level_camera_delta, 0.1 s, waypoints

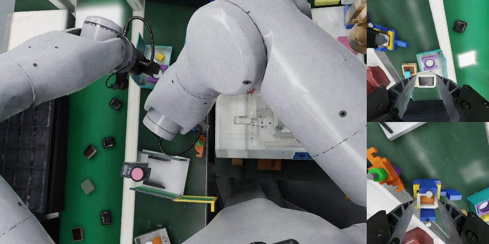R -152 820 138, 0 99 16, -80 -10 59, 41. L -261 730 264, 5 99 14, -94 0 33, 41. Camera 829, -21 97 14, 98 21 0

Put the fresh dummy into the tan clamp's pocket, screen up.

R500504500486500499459 L500499500500500500459
